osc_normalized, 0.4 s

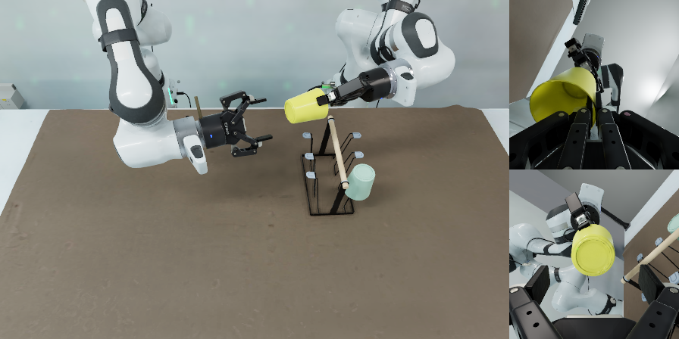R 490 25 312, -28 96 3, 51 17 -84, 88. L 461 149 338, 32 -95 -7, 47 9 88, 6. Camera 1057 -29 880, -59 2 -81, 2 100 1

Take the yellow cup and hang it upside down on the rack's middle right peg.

[-0.123, 0.312, 0.005, 0.006, 0.003, 0.012, -1.00, 0.004, 0.004, -0.003, 0.004, 0.003, 0.005, 1.00]
